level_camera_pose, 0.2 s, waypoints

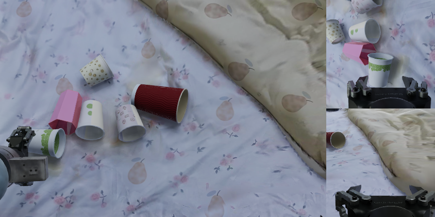R 366 799 176, -21 56 80, 96 -4 27, 104. L -287 822 306, -2 88 48, 2 48 -88, 77. Camera 913, 0 89 45, 100 0 0
R592700294479556580596496527104 L428706327498588548502548412077

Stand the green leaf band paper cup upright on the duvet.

L428706331491589544497544410077
